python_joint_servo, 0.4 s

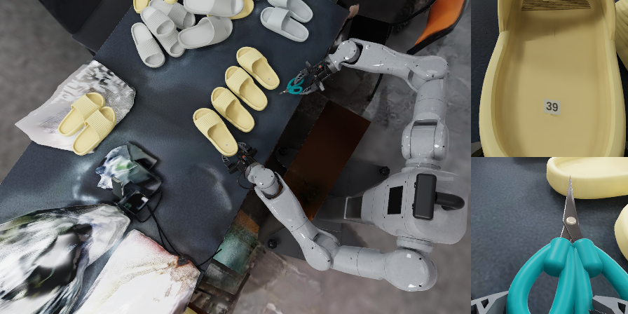R joints -128 -15 107 -76 54 -5 51, 388 -469 49, 63 51 -58, 64 -77 1, 47. L joints 43 -85 -38 -63 -38 35 5, 630 -114 62, 67 -50 -54, -61 -79 -2, 69. Camera 548 165 1355, 4 -19 -98, -98 -21 0
right.servo_j([-2.232, -0.267, 1.874, -1.327, 0.940, -0.088, 0.894])
right.gripper.move(0.047)
left.servo_j([0.750, -1.484, -0.659, -1.094, -0.664, 0.606, 0.082])
left.gripper.move(0.069)

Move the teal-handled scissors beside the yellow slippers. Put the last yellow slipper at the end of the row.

right.servo_j([-2.002, -0.308, 1.603, -1.222, 0.911, -0.157, 0.888])
right.gripper.move(0.007)
left.servo_j([0.765, -1.546, -0.619, -0.932, -0.633, 0.474, 0.056])
left.gripper.move(0.035)
